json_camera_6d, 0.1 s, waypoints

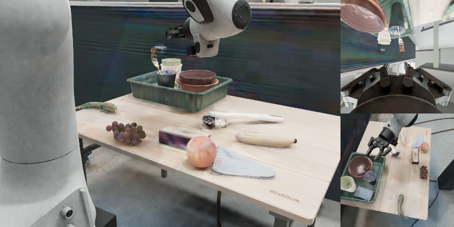R 19 -263 1027, -47 -8 88, -88 17 -45, 46. Camera 363, 0 -94 -35
{"arm": {"position": [0.019, -0.263, 1.027], "rotation": [0.114, 0.983, 0.145, -0.876, 0.168, -0.452], "gripper": 0.046}}

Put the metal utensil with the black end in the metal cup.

{"arm": {"position": [0.020, -0.262, 1.029], "rotation": [0.114, 0.984, 0.137, -0.869, 0.165, -0.465], "gripper": 0.046}}
